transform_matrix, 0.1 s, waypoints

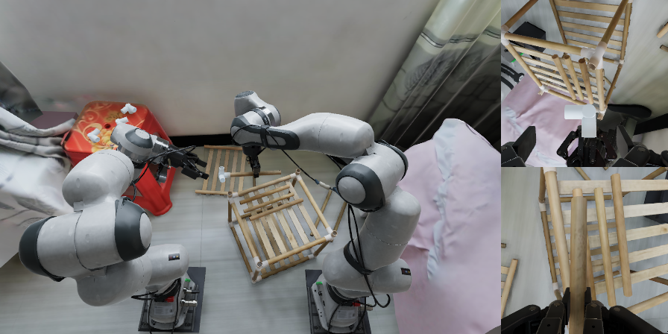R 409 0 397, -35 -15 -93, -90 -22 37, 18. L 375 192 464, -7 -82 -57, 88 22 -43, 89. Camera -170 26 1345, 54 0 -84, 2 -100 2
right matrix: 0.258 -0.901 -0.348 0.409 -0.964 -0.219 -0.147 0.000 0.056 0.374 -0.926 0.397; gripper: 0.018
left matrix: -0.476 0.876 -0.074 0.375 0.529 0.218 -0.820 0.192 -0.702 -0.430 -0.567 0.464; gripper: 0.089

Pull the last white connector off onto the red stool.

right matrix: 0.271 -0.898 -0.347 0.409 -0.961 -0.231 -0.151 0.001 0.055 0.375 -0.925 0.398; gripper: 0.000
left matrix: -0.465 0.882 -0.081 0.374 0.537 0.208 -0.818 0.182 -0.704 -0.424 -0.570 0.456
